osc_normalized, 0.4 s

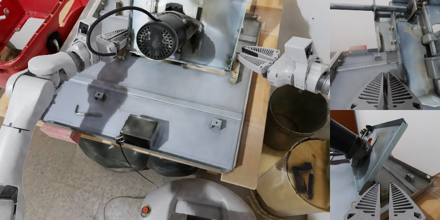R 746 -67 190, 56 75 -36, 80 -60 -1, 21. L 798 315 181, 84 -32 -44, -36 -93 0, 7. Camera 230 29 827, 42 15 -90, 17 -98 -9

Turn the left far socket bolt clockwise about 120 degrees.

[0.000, 0.000, 0.000, 0.000, 0.000, 0.000, 0.63, 0.000, 0.000, 0.000, 0.006, 0.000, -0.015, 0.97]
